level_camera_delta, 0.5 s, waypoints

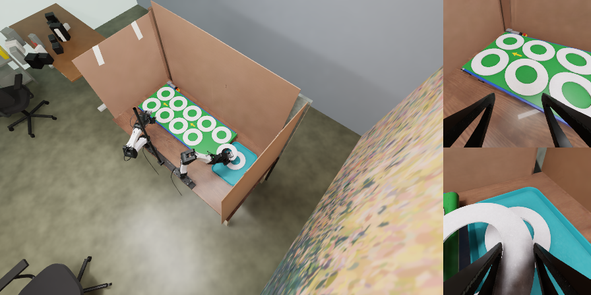R 83 1895 845, 71 62 34, 43 1 -90, 48. L -685 1789 1249, 22 54 81, 97 0 -26, 72. Camera 2001, 0 89 45, 100 0 0

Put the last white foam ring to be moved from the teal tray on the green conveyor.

R420490530500480499495 L500500500499500500501
